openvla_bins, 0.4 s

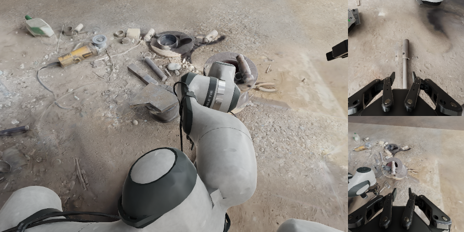R 432 -161 571, -15 6 99, 97 -18 16, 42. L 102 136 860, -17 86 48, -90 -33 27, 58. Camera 845, -2 -59 -81

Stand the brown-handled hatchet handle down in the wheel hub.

128 128 128 128 128 128 121 126 146 141 128 129 131 121
